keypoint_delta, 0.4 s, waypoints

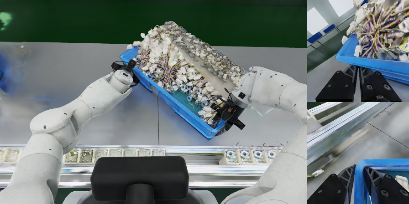R 287 776 366, -37 84 -40, -72 2 69, 16. L -98 784 715, 9 52 85, 83 43 -35, 0. Camera 850, 3 84 55, 100 -3 0

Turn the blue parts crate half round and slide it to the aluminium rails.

R493499503496501504503501497 L484500503499501499499501499
